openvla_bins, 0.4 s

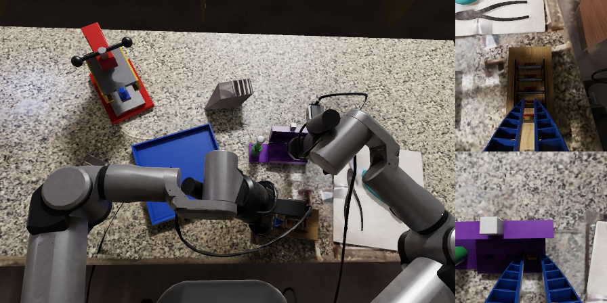R 207 1 878, -5 4 100, 100 4 5, 23. L 131 167 800, 53 37 76, -14 93 -35, 14. Camera 848, 6 -34 -94

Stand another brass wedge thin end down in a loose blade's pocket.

128 128 128 128 128 128 21 128 128 129 128 127 128 71
